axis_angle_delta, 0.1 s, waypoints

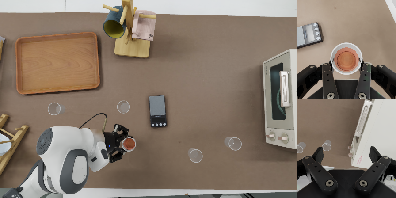R 502 -452 373, -8 -5 -100, 22 -98 3, 87. L 326 60 81, -13 -56 -82, -97 23 0, 50. Camera 434 -16 865, 9 0 -100, 0 -100 0

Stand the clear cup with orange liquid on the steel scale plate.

left position: 2.7 -2.1 1.6; rotation: -0.56 0.65 0.50 0.3; gripper: 5.1
